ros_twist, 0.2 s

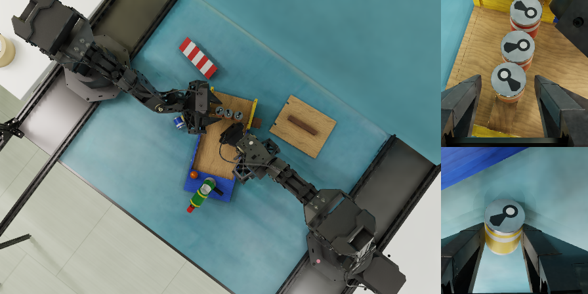R 44 -135 18, -10 -42 -90, 98 -21 -1, 25. L 110 77 74, 45 -64 -63, -82 -58 0, 39. Camera -27 -23 1068, 5 3 -100, 59 -81 0

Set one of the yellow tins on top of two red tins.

right_twist: {linear: {x: 0.002, y: 0.000, z: 0.019}, angular: {x: 0.00, y: 0.00, z: 0.00}}
right_gripper: {position: 0.000}
left_twist: {linear: {x: -0.012, y: 0.024, z: 0.032}, angular: {x: 0.01, y: 0.00, z: 0.00}}
left_gripper: {position: 0.040}
